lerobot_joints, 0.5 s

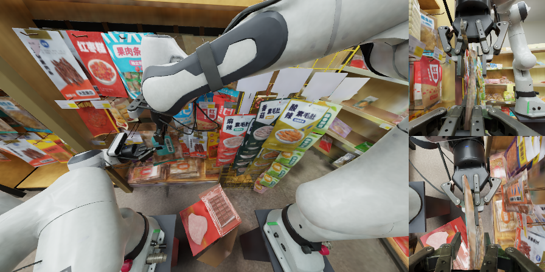R joints -4 9 64 -116 -5 128 -25, 303 225 848, 2 18 -98, 100 -5 1, 40. L joints -55 -73 115 -152 -11 109 126, 304 250 797, 3 -98 22, -100 -4 -2, 9. Camera -61 72 1217, 72 -6 -70, -5 -100 3
{"right_j1.pos": -4.1, "right_j2.pos": 9.3, "right_j3.pos": 64.5, "right_j4.pos": -115.5, "right_j5.pos": -5.4, "right_j6.pos": 128.4, "right_j7.pos": -24.7, "right_grip.pos": 45, "left_j1.pos": -55.4, "left_j2.pos": -72.6, "left_j3.pos": 115.4, "left_j4.pos": -151.6, "left_j5.pos": -10.7, "left_j6.pos": 108.9, "left_j7.pos": 126.0, "left_grip.pos": 10}

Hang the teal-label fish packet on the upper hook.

{"right_j1.pos": -8.6, "right_j2.pos": -9.2, "right_j3.pos": 62.1, "right_j4.pos": -111.6, "right_j5.pos": 14.3, "right_j6.pos": 115.0, "right_j7.pos": -38.5, "right_grip.pos": 46, "left_j1.pos": -54.9, "left_j2.pos": -72.5, "left_j3.pos": 114.8, "left_j4.pos": -151.3, "left_j5.pos": -11.8, "left_j6.pos": 110.1, "left_j7.pos": 124.9, "left_grip.pos": 0}
